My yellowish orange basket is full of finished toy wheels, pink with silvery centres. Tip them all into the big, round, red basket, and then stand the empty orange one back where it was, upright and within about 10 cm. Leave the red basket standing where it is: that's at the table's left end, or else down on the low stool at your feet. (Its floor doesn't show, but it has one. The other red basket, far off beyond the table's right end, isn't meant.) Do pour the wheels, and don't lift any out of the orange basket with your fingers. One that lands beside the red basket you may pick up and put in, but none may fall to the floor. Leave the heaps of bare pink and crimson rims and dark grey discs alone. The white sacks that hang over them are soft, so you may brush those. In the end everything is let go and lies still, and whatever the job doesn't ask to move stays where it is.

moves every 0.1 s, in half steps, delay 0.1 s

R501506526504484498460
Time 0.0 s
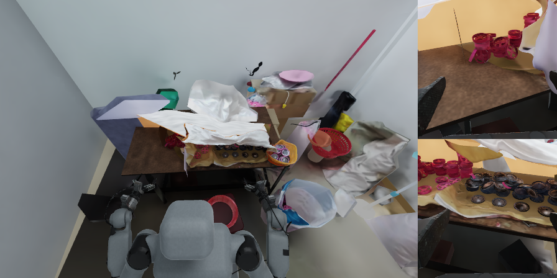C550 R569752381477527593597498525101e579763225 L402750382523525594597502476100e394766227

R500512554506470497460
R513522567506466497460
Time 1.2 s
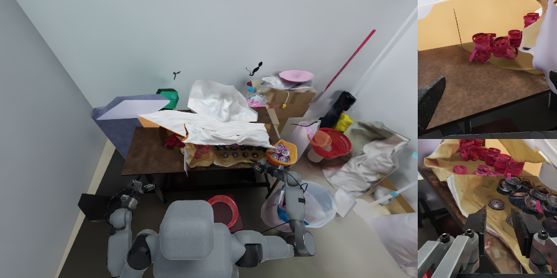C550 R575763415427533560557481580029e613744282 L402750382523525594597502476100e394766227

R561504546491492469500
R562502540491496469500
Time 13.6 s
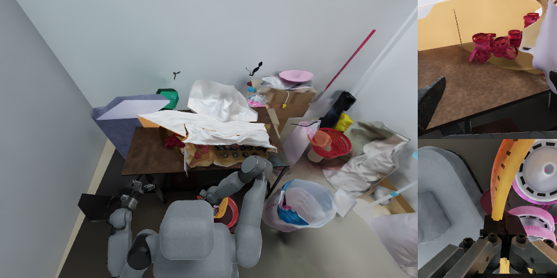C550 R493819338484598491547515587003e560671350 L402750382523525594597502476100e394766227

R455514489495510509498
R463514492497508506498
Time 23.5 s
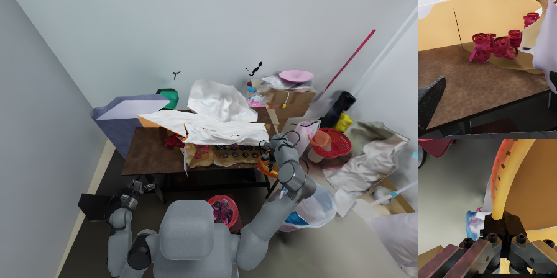C550 R609764392511599489556502582003e587650321 L402750382523525594597502476100e394766227

R552516553507492493498
R552516553510492495498e516540520
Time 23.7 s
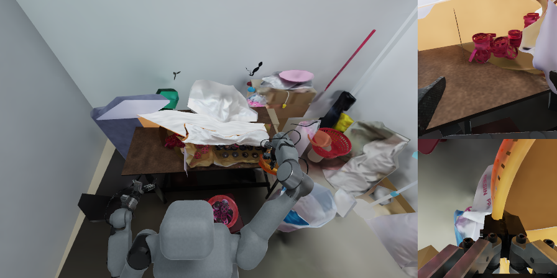C550 R613765396513599491554500584003e587652323 L402750382523525594597502476100e394766227

R552516553510492495498e518542520
R550518553510494495498
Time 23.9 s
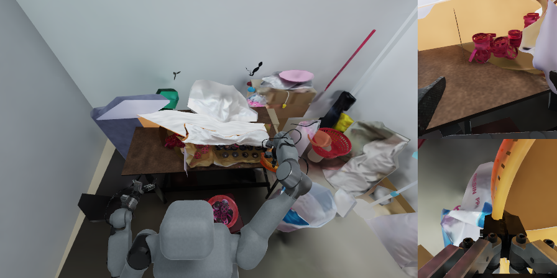C550 R619767403516599495550496586003e588657326 L402750382523525594597502476100e394766227

R550520553509492493498
R552520553507492493498
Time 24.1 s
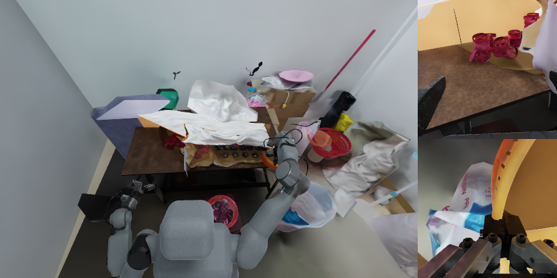C550 R622769407517599498549493587003e589660328 L402750382523525594597502476100e394766227

R552522551508494495498
R552522551508494495498
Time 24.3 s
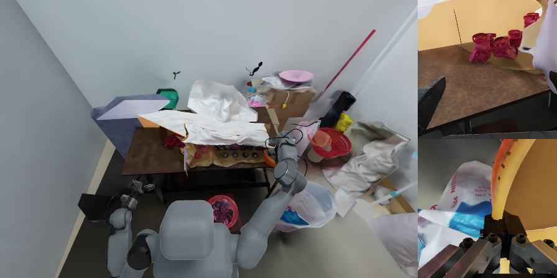C550 R628772413519598502545490589003e589666332 L402750382523525594597502476100e394766227

R550528551507494493498
R545532548507494493498
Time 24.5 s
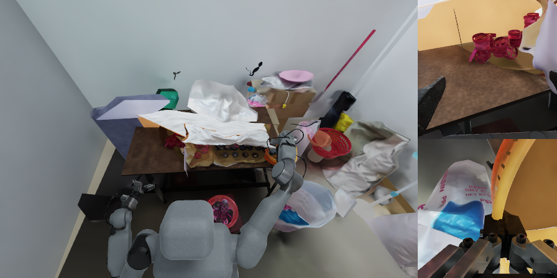C550 R633775418520598505542487590003e588671335 L402750382523525594597502476100e394766227

R527520529506496495498
R522522520
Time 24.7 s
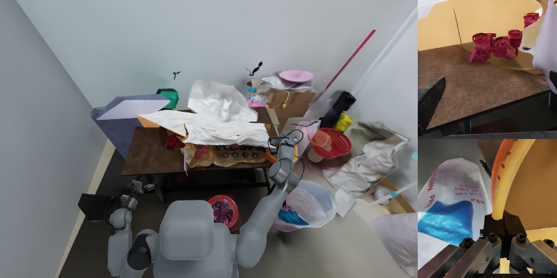C550 R637778422521597507540485590003e588677338 L402750382523525594597502476100e394766227

R518528522504498498498
R518534518
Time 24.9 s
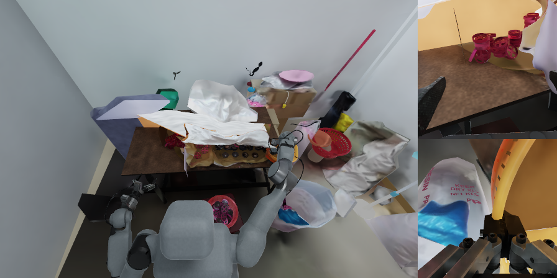C550 R638780424522597508539484590003e588680340 L402750382523525594597502476100e394766227

R511520513
R509514509
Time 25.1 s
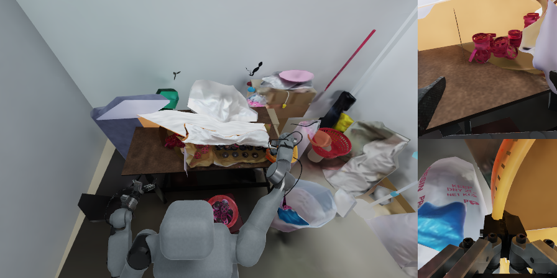C550 R640784425522597508539483591003e587684341 L402750382523525594597502476100e394766227

R507514507
R505516506
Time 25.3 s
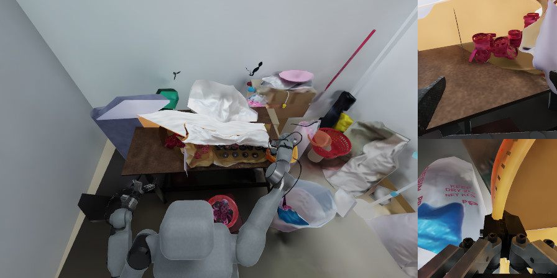C550 R640785425522597509539483591003e587686342 L402750382523525594597502476100e394766227

R503514506
R503510508
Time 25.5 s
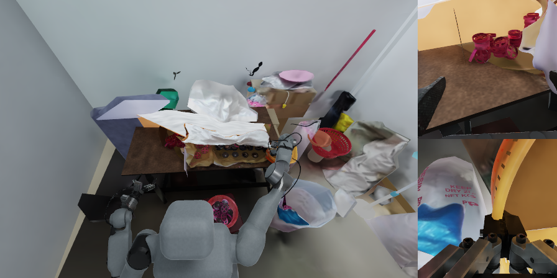C550 R641787425522597508539483591003e587687342 L402750382523525594597502476100e394766227

R503510506
R503510506e506514499
